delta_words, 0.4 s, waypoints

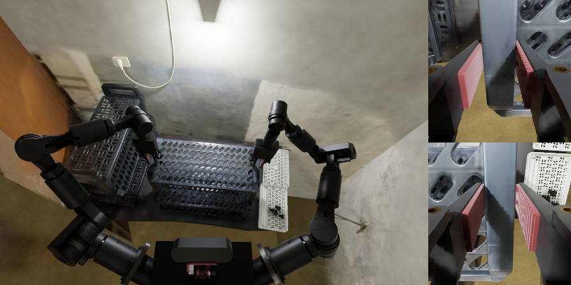R 241 995 486, 0 100 5, 100 0 -10, 28. L -280 1008 501, 0 100 -6, 100 -1 -10, 28. Camera 1461, 2 85 52, 100 -3 0

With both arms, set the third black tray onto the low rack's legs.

R left 1 down 1 near 14 tipaway 0 close 28 L left 1 down 2 near 14 tipnear 1 close 5
